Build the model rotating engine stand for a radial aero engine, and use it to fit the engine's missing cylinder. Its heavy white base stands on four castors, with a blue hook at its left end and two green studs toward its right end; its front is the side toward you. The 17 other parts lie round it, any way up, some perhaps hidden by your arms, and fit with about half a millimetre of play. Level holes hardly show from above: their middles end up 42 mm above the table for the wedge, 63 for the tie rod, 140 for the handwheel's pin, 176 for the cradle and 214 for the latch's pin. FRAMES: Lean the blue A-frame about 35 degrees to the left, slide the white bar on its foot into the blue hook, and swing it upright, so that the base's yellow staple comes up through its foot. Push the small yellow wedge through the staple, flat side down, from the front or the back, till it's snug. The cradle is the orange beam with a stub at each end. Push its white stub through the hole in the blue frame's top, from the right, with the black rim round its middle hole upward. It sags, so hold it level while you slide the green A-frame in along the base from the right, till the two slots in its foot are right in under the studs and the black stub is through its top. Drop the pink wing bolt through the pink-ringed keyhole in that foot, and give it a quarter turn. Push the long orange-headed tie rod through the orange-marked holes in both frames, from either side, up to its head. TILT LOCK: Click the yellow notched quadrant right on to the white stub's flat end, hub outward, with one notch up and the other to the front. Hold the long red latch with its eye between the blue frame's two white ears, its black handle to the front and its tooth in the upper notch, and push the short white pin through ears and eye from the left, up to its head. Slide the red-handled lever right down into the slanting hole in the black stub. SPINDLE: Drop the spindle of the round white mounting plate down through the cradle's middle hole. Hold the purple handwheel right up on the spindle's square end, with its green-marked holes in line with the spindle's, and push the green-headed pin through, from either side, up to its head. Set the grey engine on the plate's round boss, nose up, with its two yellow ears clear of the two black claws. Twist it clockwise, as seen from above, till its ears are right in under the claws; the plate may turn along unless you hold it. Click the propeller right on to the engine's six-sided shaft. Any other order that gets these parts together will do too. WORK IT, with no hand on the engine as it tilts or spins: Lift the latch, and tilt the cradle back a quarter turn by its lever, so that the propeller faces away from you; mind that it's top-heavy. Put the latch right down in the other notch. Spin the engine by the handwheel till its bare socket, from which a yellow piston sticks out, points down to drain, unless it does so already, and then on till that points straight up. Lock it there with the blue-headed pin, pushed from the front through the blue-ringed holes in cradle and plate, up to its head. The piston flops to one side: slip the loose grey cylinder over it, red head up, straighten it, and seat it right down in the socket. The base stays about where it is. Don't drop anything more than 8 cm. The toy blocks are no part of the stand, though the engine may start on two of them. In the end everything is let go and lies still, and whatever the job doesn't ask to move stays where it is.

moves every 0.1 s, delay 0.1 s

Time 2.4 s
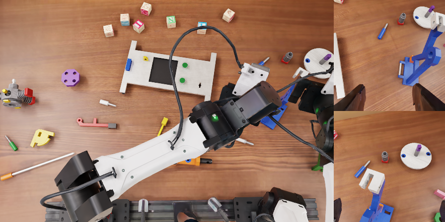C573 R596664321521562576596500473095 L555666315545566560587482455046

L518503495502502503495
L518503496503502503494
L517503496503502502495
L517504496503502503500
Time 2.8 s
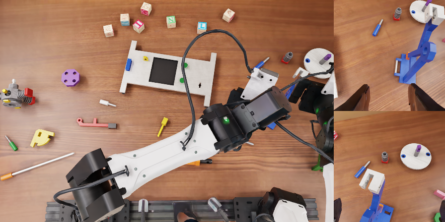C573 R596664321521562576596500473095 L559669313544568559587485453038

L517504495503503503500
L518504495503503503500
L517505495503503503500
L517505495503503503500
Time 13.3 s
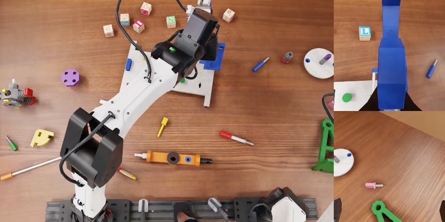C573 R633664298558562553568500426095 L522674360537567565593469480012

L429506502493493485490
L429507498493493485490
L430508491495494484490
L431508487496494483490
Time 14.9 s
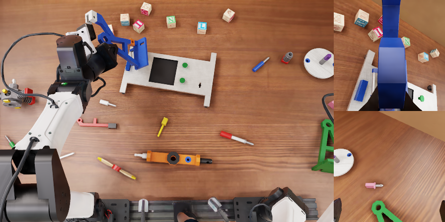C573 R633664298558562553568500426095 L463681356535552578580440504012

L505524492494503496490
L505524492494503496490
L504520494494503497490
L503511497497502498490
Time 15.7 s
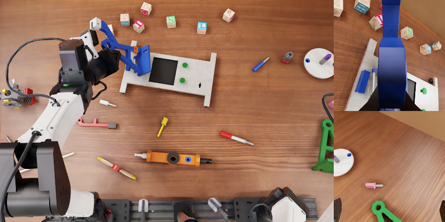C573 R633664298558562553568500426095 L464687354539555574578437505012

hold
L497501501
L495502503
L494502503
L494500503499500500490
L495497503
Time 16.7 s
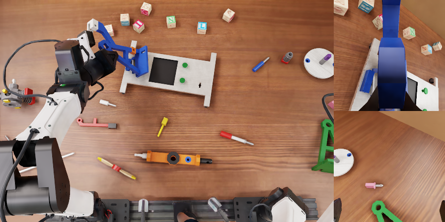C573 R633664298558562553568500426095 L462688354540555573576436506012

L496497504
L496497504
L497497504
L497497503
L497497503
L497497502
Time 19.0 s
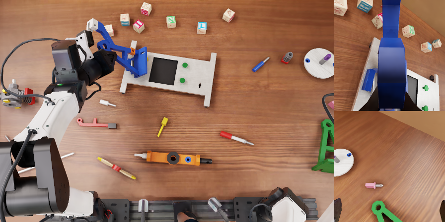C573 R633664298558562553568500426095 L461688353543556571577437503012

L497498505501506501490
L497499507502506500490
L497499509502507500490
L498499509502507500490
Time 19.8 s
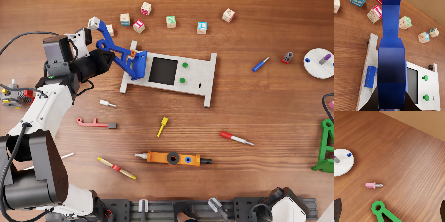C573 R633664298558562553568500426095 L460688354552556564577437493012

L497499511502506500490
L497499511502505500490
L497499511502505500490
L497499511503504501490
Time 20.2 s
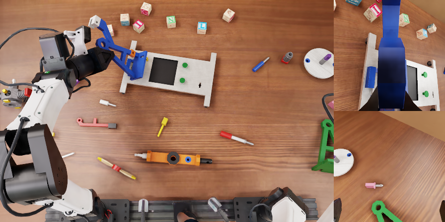C573 R633664298558562553568500426095 L459688354555556562576436490012

L497499510503503501490
L497499509503502501490
L497499509
L497499509
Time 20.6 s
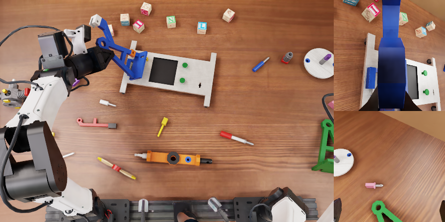C573 R633664298558562553568500426095 L459688355556556561576437488012

L497499509
L497499507
L497499505
L497498504
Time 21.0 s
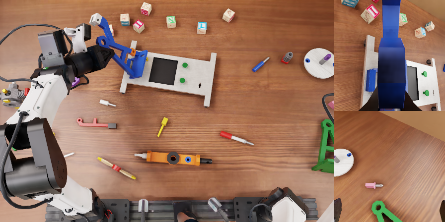C573 R633664298558562553568500426095 L459688356557555561576436487012

L498499503
L498498503
L498499502
L498499502
L498499502
L498499502
L498499502
L498499502
L498499502
L498499502
L498499502
L498499501
L498499501
L498499501
L502499500
L505500499
L507500497
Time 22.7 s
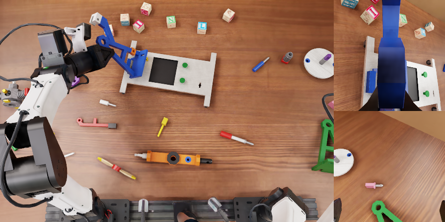C573 R633664298558562553568500426095 L459688357557555561576436486012

L508500496
L510499494
L510499494
L509499495
L508499496
L507499497
L507499498
L506498499
L505498500
L505499500
L503499500
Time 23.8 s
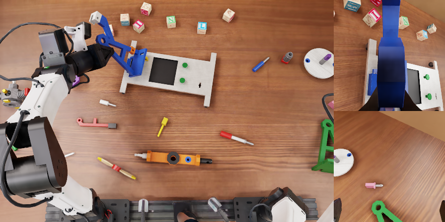C573 R633664298558562553568500426095 L459688357555555562577438487012

L503499499
L502499499
L501499499
L500499499
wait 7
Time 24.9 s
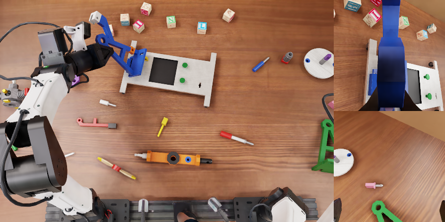C573 R633664298558562553568500426095 L458688358556555562577437487012

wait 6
L504499498500500502490
L507500497500500504490
L509499496501500507490
L510498496502500509490
L512498495502500511490
L513499495502499512490
L513499495502499512490
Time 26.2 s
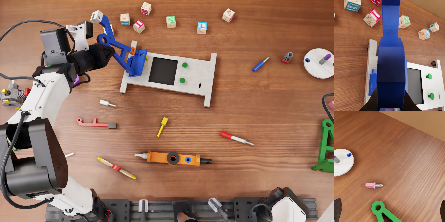C573 R633664298558562553568500426095 L460687357552559562581443485012

L513499495502499512490
L513500494502499511490
L512500494502498511490
L513501494502498511490
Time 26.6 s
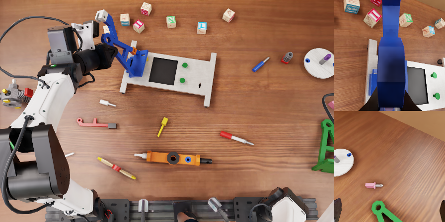C573 R633664298558562553568500426095 L462687357548562563585450484012

L513501494502498512490
L513501494502498512490
L512502494502498512490
L512502494502498511490
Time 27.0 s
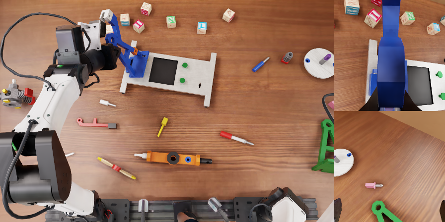C573 R633664298558562553568500426095 L465686357542565564589459483012

L512502494502498511490
L512502494502498511490
L511503494502498511490
L511503494502497512490
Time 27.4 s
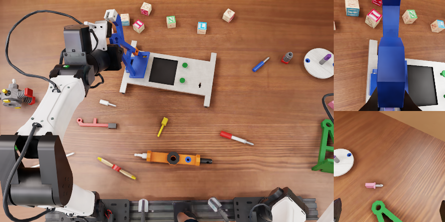C573 R633664298558562553568500426095 L467686356536567565593467482012

L511503494502497512490
L511504494502498512490
L511504494502498512490
L511504494502498512490
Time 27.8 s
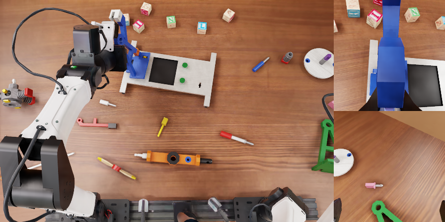C573 R633664298558562553568500426095 L469686356531569566595475482012

L511504494502498512490
L511504494503498512490
L510505494503498512490
L510505494503498511490
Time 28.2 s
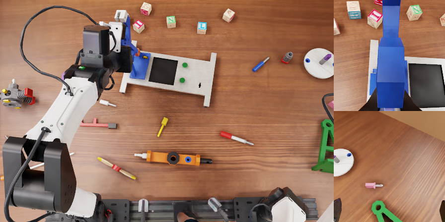C573 R633664298558562553568500426095 L471686355524570567597484482012

L510505494503498511490
L510506494503498511490
L510507494503498511490
L510507494502498510490
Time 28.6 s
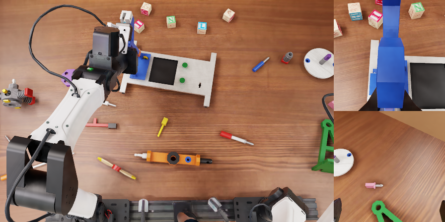C573 R633664298558562553568500426095 L473687355518571568598492482012

L510507494502499509490
L508506495502499507490
L507506495501499506490
L505506495501499505490
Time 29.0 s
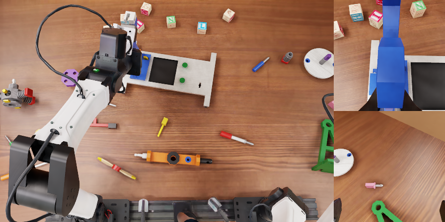C573 R633664298558562553568500426095 L474687355515571569598496482012

L505505496501499505490
L505506496501499505490
L505505496501499505490
L505505496501499505490
L505505496501499505490
L505505496501499505490
L503505496501499504490
L503505496501499503490
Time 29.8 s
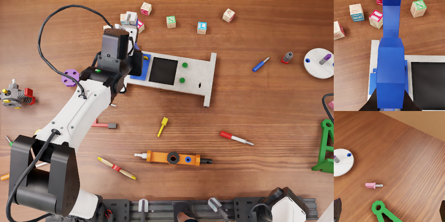C573 R633664298558562553568500426095 L475687355514571569598498482012

L503505496501499503490
L503505496
L502505496
L503505496
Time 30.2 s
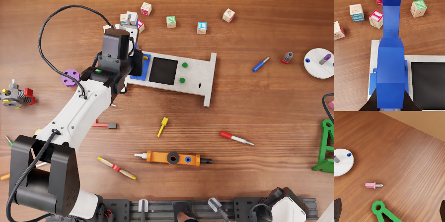C573 R633664298558562553568500426095 L475687355513571569598499482012

L503505496
L503505496
L503505496
L503505496
L503505496501499502514
L503505496501499502514
L504506496500500502511
L507514487495502501500
L508513488495503499500
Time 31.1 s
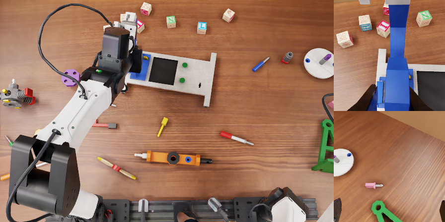C573 R633664298558562553568500426095 L473685357509567573599503485024

L508513488495503499500
L505511490495502498500
L502506494496502496500
L502496493498502496500
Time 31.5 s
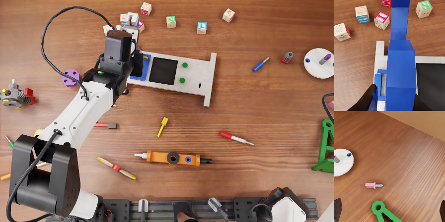C573 R633664298558562553568500426095 L474688355509571570599503484024

L501490489499501497500
L500483485
L499480484
L499484486
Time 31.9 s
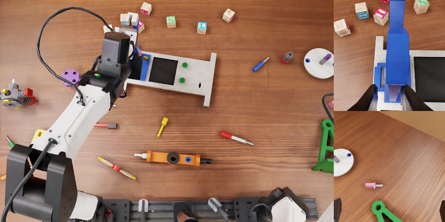C573 R633664298558562553568500426095 L473684350510571569599502483024

L500489489
L502496494
L503500497
L503501498
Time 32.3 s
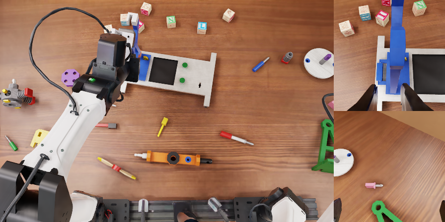C573 R633664298558562553568500426095 L473680348510570570599502483024

L503501498
L503501499
L503501499
L502500499
L502500499
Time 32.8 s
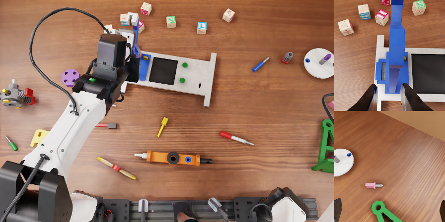C573 R633664298558562553568500426095 L473681347511571570599501484024

hold
hold
hold
hold
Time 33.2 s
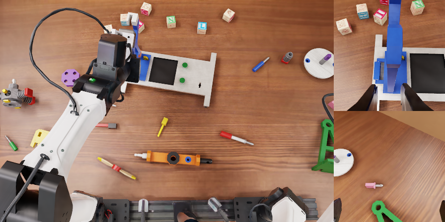C573 R633664298558562553568500426095 L473681347512571570599500483024

hold
R489498506500498504493 L492493494500499500500
R478495511500496507493 L485486489500497500500
R464495530501493511489 L466478485503493499500
R455496547502491515492 L450474485505489498500
R447505554500492518489 L433476482504484499500
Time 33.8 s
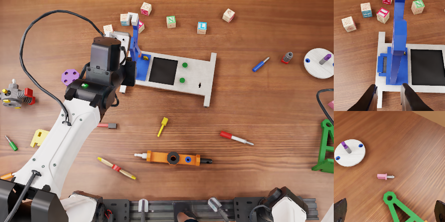C573 R622665306545569556574506433081 L466675341509570571599499489024

R444510554498494519492 L430479480504483500500
R440512549496496518489 L431482475504483501500
R437512546495497516492 L432484471504483501500
R432514539494498514489 L438486467504483502500
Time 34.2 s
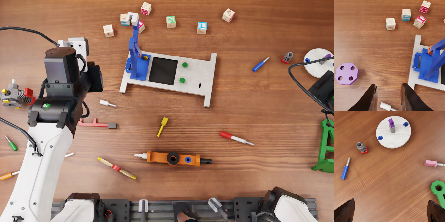C573 R600671323522581554580517443066 L443667332494566575599497510024

R429515535493498512492 L444487464504484503500
R426516527492499510489 L455491466503487503500
R425517522492499509492 L463494470502489503500
R423518514492500506489 L474498479501493502500
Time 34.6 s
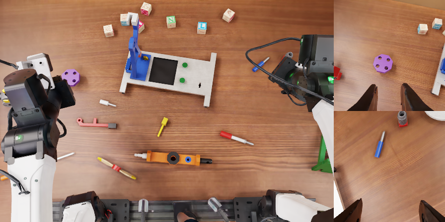C573 R574678332507589546583520448052 L428662320480561576596497528024

R422519509491500505492 L481500485500495502500
R422521501491500503491 L489502492499498502500
R422521496492500501494 L493503497
R423522487493500499500 L494504499
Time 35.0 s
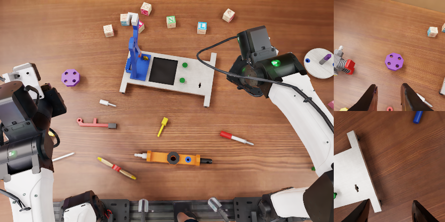C573 R546686332501594534586516452039 L424661316476560577595497531024

R424523483494500498500 L494504499
R427524475494500496500 L494504499
R429525471495500495500 L493503500
R433526466497500495500 L495503500
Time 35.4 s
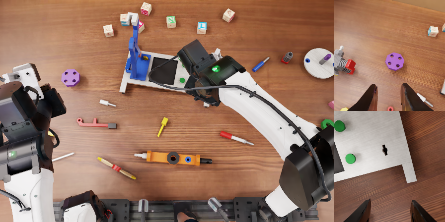C573 R517696322503597525590508458039 L423661316476560576595498532024

R438528463498500494500 L497503501
R451527465499501494500 L499502501
R460525470500501495500
R476521482501502496500
